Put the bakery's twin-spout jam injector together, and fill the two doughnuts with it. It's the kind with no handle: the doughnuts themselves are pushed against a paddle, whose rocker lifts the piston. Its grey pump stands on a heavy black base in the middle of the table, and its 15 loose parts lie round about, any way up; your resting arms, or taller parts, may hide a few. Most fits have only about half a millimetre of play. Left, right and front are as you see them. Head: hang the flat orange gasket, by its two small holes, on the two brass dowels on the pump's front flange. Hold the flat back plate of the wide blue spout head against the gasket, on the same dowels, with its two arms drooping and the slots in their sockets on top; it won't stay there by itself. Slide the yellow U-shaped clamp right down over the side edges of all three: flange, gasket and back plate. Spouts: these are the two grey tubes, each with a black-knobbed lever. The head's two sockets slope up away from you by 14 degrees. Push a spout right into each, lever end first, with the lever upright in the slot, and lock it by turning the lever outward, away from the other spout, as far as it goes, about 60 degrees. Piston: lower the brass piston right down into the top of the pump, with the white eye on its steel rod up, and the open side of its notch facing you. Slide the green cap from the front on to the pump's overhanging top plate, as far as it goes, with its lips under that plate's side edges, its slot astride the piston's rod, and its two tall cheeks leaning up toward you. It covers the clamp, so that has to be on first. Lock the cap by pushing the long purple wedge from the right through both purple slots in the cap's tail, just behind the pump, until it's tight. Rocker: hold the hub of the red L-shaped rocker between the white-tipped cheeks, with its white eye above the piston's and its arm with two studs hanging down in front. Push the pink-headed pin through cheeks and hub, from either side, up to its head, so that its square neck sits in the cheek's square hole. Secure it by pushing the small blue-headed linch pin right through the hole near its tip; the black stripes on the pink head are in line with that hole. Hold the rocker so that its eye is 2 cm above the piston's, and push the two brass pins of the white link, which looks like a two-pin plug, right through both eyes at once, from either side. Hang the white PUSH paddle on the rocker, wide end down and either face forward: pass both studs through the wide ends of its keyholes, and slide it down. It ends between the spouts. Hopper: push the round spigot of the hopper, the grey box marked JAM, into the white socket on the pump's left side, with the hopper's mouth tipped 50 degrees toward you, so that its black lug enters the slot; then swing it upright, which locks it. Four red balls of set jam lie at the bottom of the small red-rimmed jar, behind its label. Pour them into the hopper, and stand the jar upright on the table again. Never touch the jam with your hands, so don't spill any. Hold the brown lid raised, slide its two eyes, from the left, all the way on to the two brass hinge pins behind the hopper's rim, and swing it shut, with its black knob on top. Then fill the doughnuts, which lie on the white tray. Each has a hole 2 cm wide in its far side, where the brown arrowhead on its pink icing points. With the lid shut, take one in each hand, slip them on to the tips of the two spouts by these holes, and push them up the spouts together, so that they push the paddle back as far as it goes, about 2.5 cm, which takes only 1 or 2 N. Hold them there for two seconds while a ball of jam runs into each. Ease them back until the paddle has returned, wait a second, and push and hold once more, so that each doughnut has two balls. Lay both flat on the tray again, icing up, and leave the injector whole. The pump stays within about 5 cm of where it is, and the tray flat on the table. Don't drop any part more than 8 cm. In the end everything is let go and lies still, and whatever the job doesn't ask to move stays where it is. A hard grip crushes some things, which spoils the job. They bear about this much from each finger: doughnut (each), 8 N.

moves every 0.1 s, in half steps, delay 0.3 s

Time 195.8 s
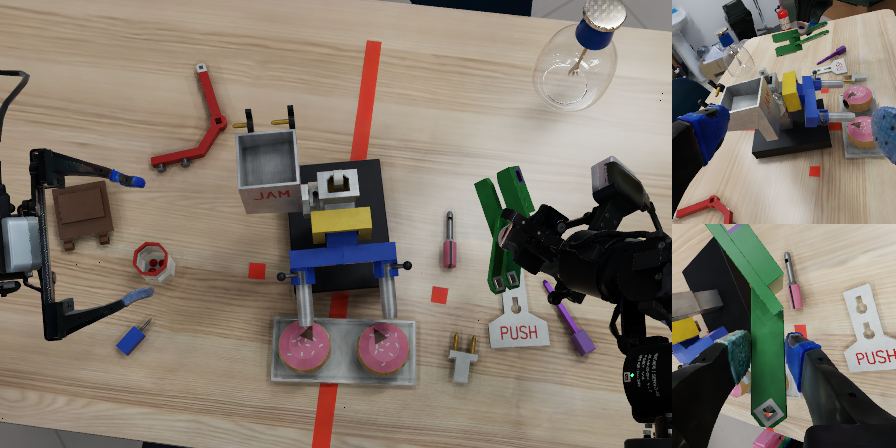C571 R541691311456577546573561468020e558651234 L454667307598511515510533406091e399623256

R437466479492504537490
R439466479492504537490
R439472477490504535490
R441474477488504536490
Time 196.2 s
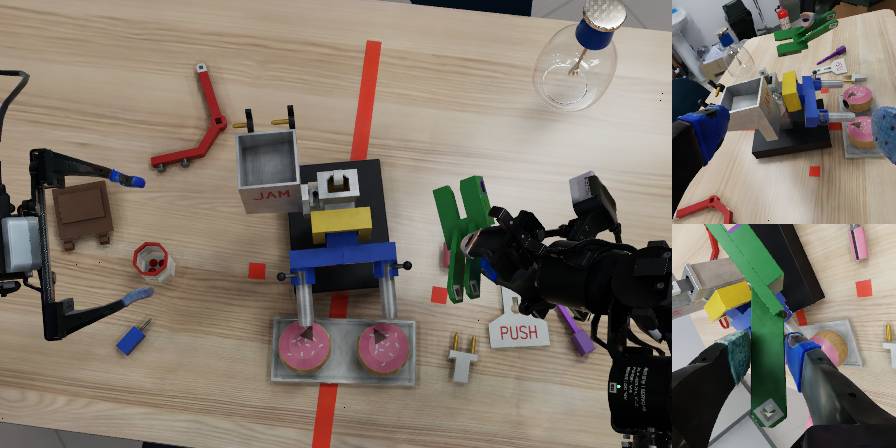C571 R530685306439567543554575461020e553655232 L454667307598511515510533406091e399623256

R439484479486502536490e445522490
R437492481486502536490e437522493
R440504485486504536490
R450514488485504530490
